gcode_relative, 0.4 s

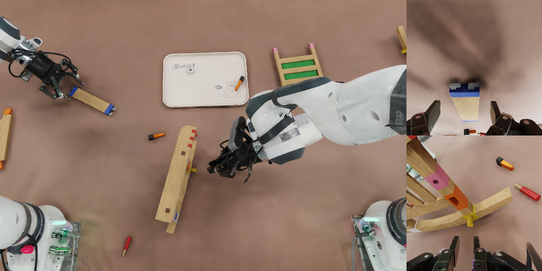R 177 -4 56, -14 76 -63, 88 -19 -43, 21. L 473 482 26, -33 -62 -71, 87 -49 2, 68. Camera -82 7 1034, 35 2 -94, -1 -100 -2

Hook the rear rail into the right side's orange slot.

T1 G91 G1 X0.0 Y0.0 Z0.0 A0.0 B0.0 C0.0 S20.9
T2 G91 G1 X7.8 Y13.6 Z15.3 A0.0 B-0.1 C-0.1 S68.2
